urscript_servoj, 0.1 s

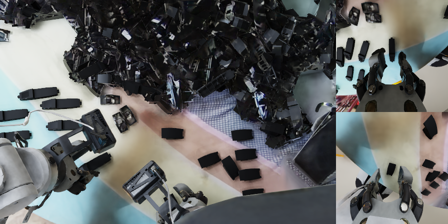R joints -47 -66 4 -123 -71 57 86, 237 30 35, 35 24 -90, 55 -83 0, 50. L joints 71 -40 -57 -115 42 -29 -66, 336 179 46, 17 -39 -91, -93 -38 -1, 32. Camera 173 47 990, 25 -4 -97, -15 -99 0
servoj([-0.8194, -1.1509, 0.0766, -2.1388, -1.2355, 0.9982, 1.4976]) # right
rq_move(149) # right
servoj([1.2427, -0.7024, -1.0031, -2.0127, 0.7339, -0.5025, -1.1508]) # left
rq_move(186) # left

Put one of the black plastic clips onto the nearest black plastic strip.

servoj([-0.8839, -1.1571, 0.1053, -2.1059, -1.2553, 0.9514, 1.4622]) # right
rq_move(150) # right
rq_move(187) # left
